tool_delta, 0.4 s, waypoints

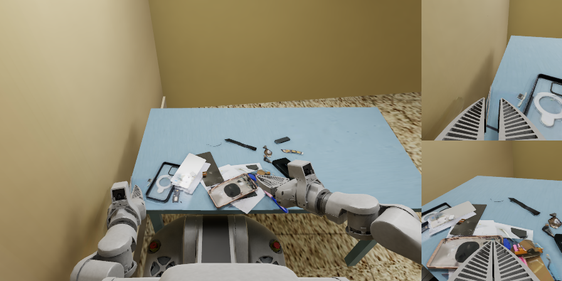R 156 720 536, -53 51 68, 83 15 54, 0. L -266 757 520, -19 50 84, 98 1 21, 20. Camera 795, 0 71 70, 100 0 0

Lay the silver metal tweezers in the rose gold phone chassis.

R504497498501501500500 L501495510500500499501
